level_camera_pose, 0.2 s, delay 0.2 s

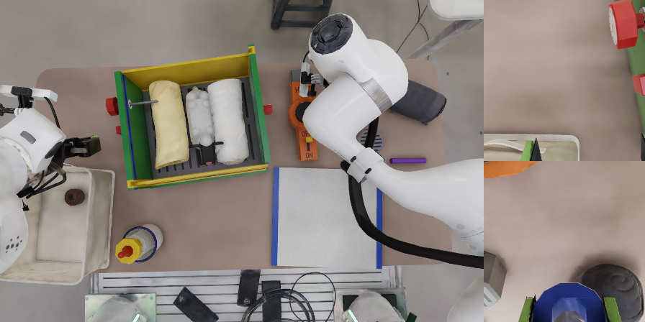R 293 752 218, 45 89 -3, 5 0 100, 49. L -356 617 77, -2 95 31, 100 1 3, 70. Camera 845, -1 100 6, 100 1 0
R573688304545589497505500600049 L411654269498595531600501503070

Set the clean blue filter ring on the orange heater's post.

R573687303542591497505501600009 L424654270498593536600501503070
